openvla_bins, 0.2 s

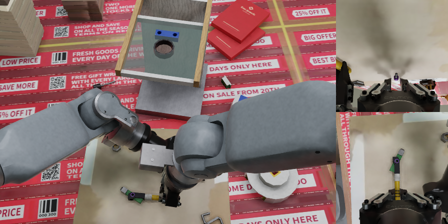R -16 198 847, -24 47 85, 10 -86 51, 11. L 82 150 878, 79 51 33, 32 -81 49, 20. Camera 840, 0 -51 -86

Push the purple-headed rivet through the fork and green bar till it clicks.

128 128 128 128 128 128 0 129 128 128 128 128 128 51
